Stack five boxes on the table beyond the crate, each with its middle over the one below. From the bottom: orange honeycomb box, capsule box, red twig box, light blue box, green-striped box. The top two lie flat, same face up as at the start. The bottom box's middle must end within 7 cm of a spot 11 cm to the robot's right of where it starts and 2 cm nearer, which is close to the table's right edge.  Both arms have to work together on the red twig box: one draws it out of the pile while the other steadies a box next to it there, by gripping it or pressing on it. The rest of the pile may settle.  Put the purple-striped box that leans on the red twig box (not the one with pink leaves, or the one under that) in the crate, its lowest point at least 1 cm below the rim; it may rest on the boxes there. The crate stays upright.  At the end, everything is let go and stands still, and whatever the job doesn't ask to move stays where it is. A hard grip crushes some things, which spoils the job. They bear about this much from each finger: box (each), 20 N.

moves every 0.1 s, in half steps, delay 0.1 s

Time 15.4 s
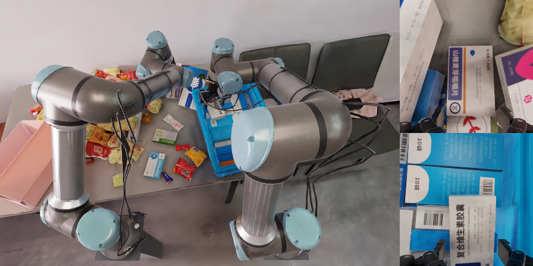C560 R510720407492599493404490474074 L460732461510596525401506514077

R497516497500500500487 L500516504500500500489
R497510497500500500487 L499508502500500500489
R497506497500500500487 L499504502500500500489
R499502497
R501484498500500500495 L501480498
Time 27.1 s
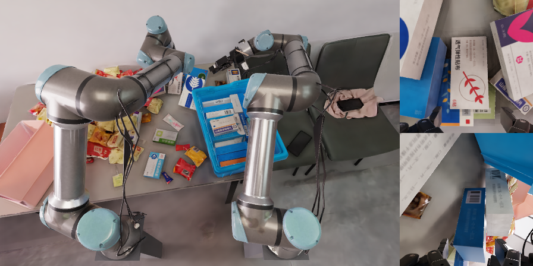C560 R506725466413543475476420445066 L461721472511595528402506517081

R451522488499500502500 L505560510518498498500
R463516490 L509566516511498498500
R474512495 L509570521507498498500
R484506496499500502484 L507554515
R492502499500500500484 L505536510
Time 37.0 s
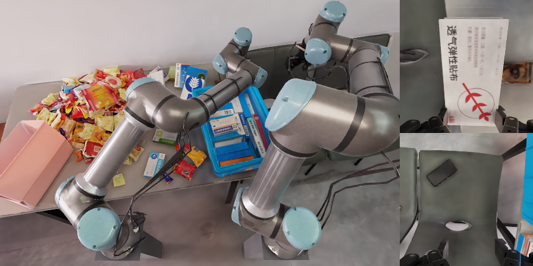C560 R598694435497599517402500479067 L537734477500594534400502493078

L500406477
L502362473
L486352452
L466354432498502499500
L432378391496506499500
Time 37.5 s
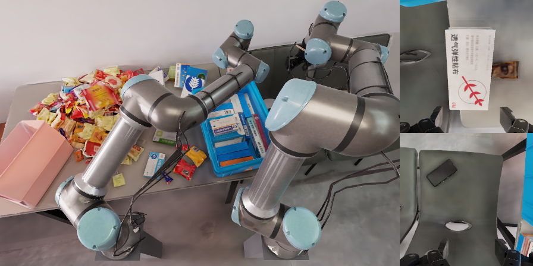C560 R598694435497599517402500479067 L536719473500594534400502493080

L403406355494508500500
L381436327491510501500
L364460310491510501500
L355476300491512501500
L350486296491512501500
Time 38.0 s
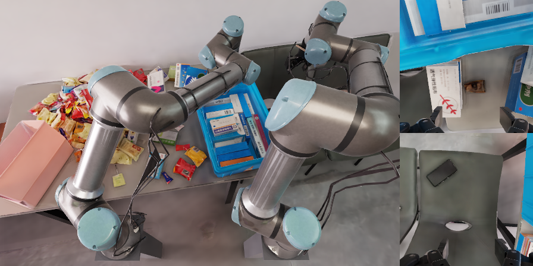C560 R598694435497599517402500479067 L520708450501596530400501497080

L349492294491512501500
L349494294489512500500
L349496294489512502500
L349496294489512502500
L349498294489512502500
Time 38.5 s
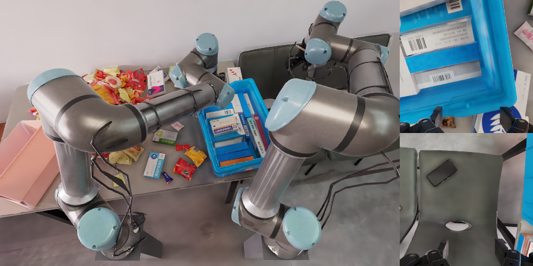C560 R598694435497599517402500479067 L497707420501597524400501503080

L350498295489512500500
L350498296489510500500
L350498296491510501500
L350500296491510501500
L348502296490512503500
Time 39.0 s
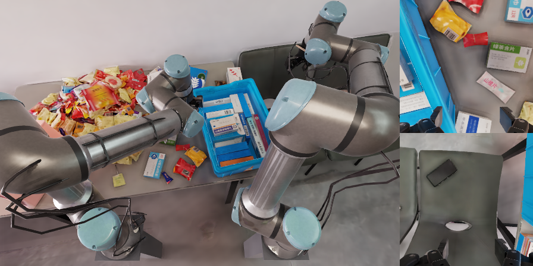C560 R598694435497598517402500479067 L475707389502598518400500509080

L348512296489512502500
L349522298489512502500
L356556307489512502500
L365586319491510501500
L392618355493508502500
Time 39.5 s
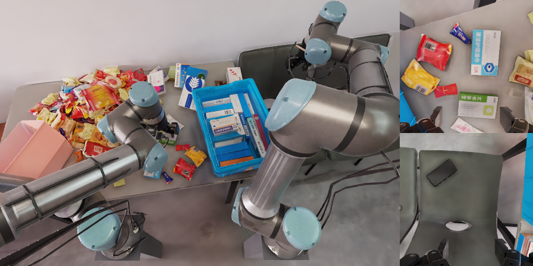C560 R598694435497598517402500479067 L452710359502599513401500514080

L417642390496506500500
L449632430
L470616459
L485580477
L492550488
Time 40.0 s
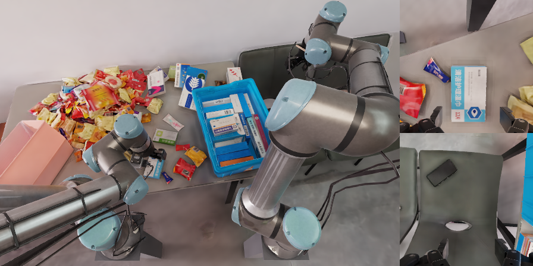C560 R598694435497598517402500479067 L443729346502599511401500517080

L496528494
L499514497
L500506500
hold
hold
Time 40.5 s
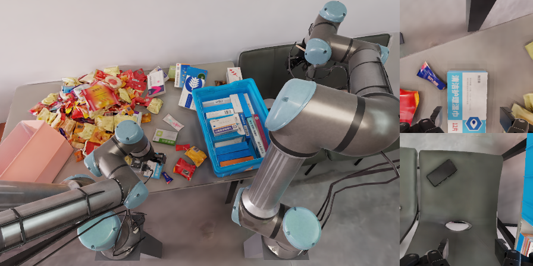C560 R598694435497598517402500479067 L442733346502599511401500517080

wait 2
L504516501
L507534503
L509554505
L506568507
L504568506
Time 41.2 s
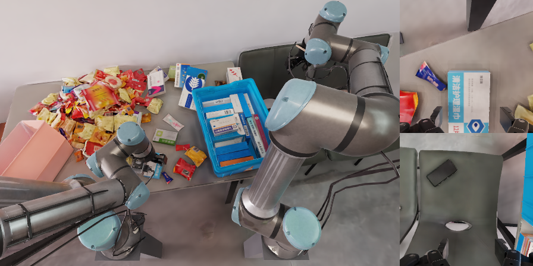C560 R598694435497598517402500479067 L443737346502599511401500517080

L502564505
L500546504
L499530502
L499516502500500500485
L499508502500500500485
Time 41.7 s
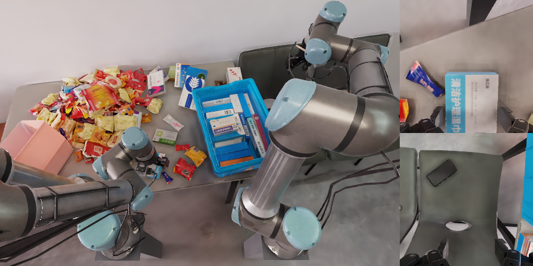C560 R598694435497598517402500479067 L443745347502599511402500517080

L499504502500500500485
hold
L498482499
L498464499
L498422499
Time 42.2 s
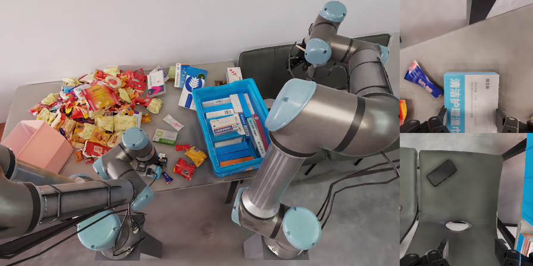C560 R598694435497598517402500479067 L443744347502599511402500517065

L502386501
L500376500
L500376500
L498408499
L498438499
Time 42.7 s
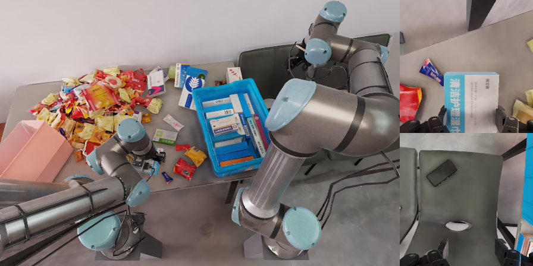C560 R598694435497598517402500479067 L443729347502599511402500517065

L498464499
L500480500
L500490500
L501494498
hold
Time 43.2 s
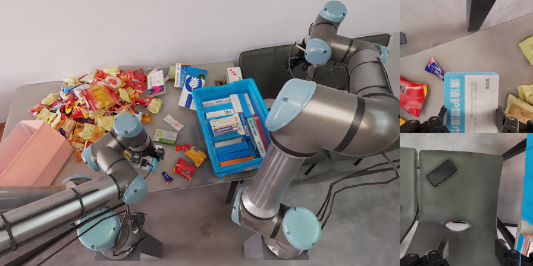C560 R598694435497598517402500479067 L443724347502599511402500517065

hold
hold
hold
hold
hold
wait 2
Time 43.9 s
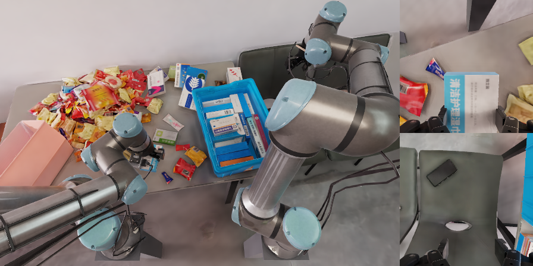C560 R598694435497598517402500479067 L443724347502599511402500517065

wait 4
L501474503
L501448503
L513398518
L523356530500498500500
L552342566500496500500
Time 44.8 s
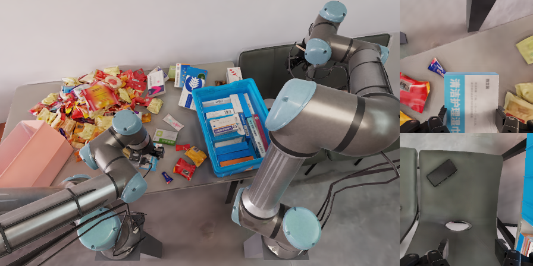C560 R598694435497598517402500479067 L444717348502599511402500517065

L578340595502494501500
L605368629503492499500
L624398655503490499500
L638434673504490500500
L645462682504488500500
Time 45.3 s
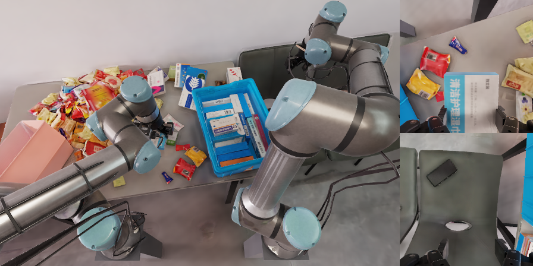C560 R598694435497598517402500479067 L458697364501599511401500514065

L651482689504488500500
L653492692504488500500
L654498692504488500500
L654500694504488500500
L654502694504488500500
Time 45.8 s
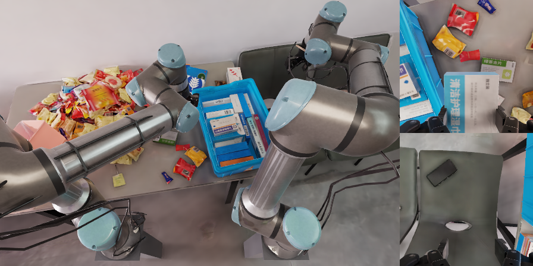C560 R598694435497598517402500479067 L481694393501599513400500508065

L654502694504488500500
L653502692504488500500
L653502692504488500500
L653502692504488500500
L653504692504488500500
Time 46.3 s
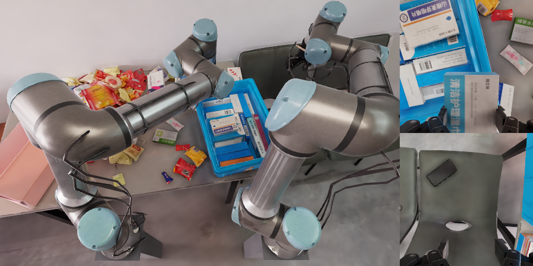C560 R598694435497598517402500479067 L504694421500599516400500502065

L651508691504488500500
L651514691504488500500
L646532685504490500500
L642548679504490500500
L612580645503492499500
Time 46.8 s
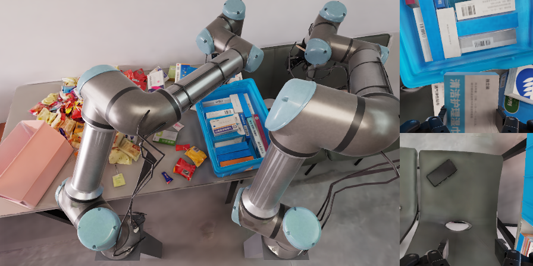C560 R598694435497598517402500479067 L527696450500598518400500496065

L586608611502494501500
L552634571
L530650541
L515638523
L507618511
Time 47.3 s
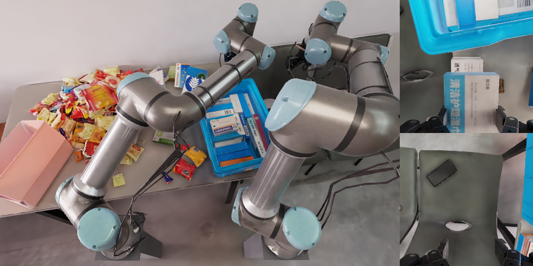C560 R598694435497598517402500479067 L538714463499598519400500494065

L500584504
L499554502
L499530502
L499516502
L499508502
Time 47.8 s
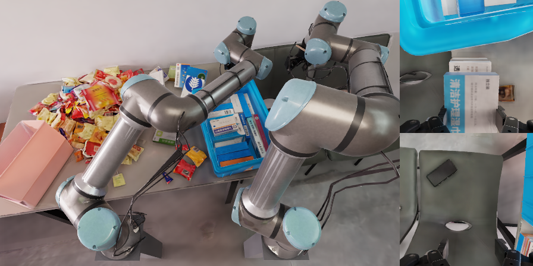C560 R598694435497598517402500479067 L538724464499598519400500494065

L497504501
hold
hold
hold
hold
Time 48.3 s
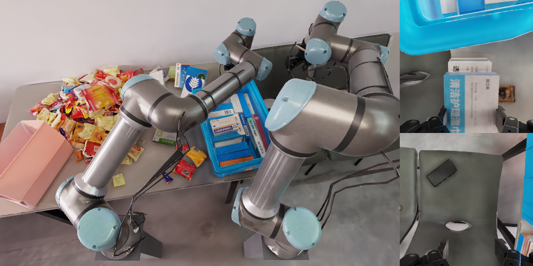C560 R598694435497598517402500479067 L538725464499598519400500494065

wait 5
L502510501
L504524501501498498500
L504530501
L502536501
L502532501
L500526500
L500518500500500500516
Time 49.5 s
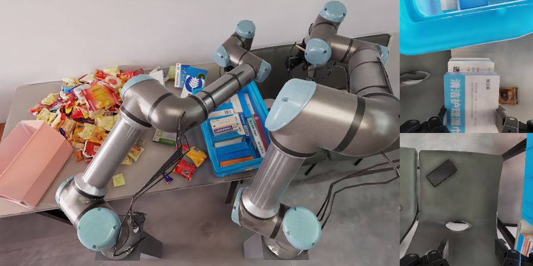C560 R598694435497598517402500479067 L538728464499598519400501493065

L500514500500500500516
L500488494500500500516
L500462489500500500515
L500422487
L501384485
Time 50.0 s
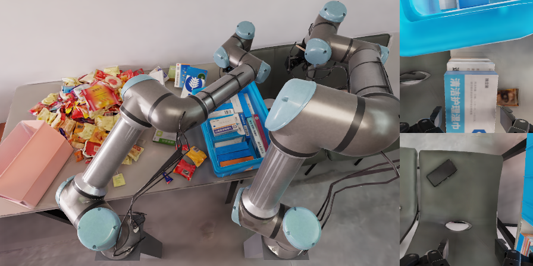C560 R598694435497598517402500479067 L538726464499598519400501493081

L485374471498492499500
L466376455498486499500
L425400421497468497500
L391424391497454497500
L362452365495442496500
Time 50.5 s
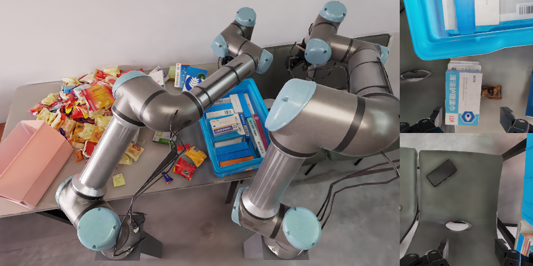C560 R598694435497598517402500479067 L532709457498598518401501484080

L344470352495434496500
L330484343495430496500
L325492339495428496500
L324498338495426496500
L322500335493426495500
